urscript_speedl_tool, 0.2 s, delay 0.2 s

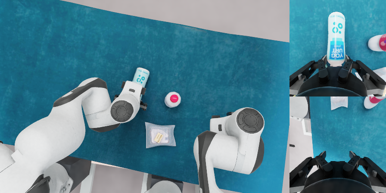R 316 1028 -54, 13 98 -16, 2 16 99, 84. L -58 1156 83, 5 98 17, 95 0 -30, 61. Camera 1198, 0 100 9, 100 0 0

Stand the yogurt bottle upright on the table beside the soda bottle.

speedl(in_tool([0.000, 0.000, 0.000, 0.00, 0.00, 0.00]), a=5) # right
rq_move(1) # right
speedl(in_tool([0.022, 0.002, -0.129, 0.00, -0.02, 0.00]), a=5) # left
rq_move(191) # left
